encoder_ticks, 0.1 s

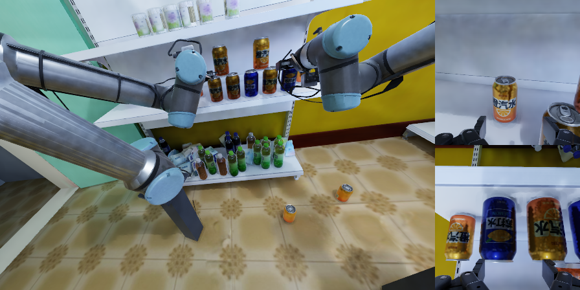R joints 137 -75 114 -197 -116 10, 454 16 836, 89 31 -34, -32 95 0, 74. L joints -119 -66 -148 0 144 -208, 335 390 841, 83 46 -33, 49 -87 -1, 74. Camera -261 41 997, 70 37 -61, 34 -92 -17
3603,1195,3346,-193,730,2165,74,689,1299,366,2048,3688,-318,74

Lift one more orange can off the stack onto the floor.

3630,1204,3308,-157,703,2177,74,662,1286,372,2047,3694,-331,73
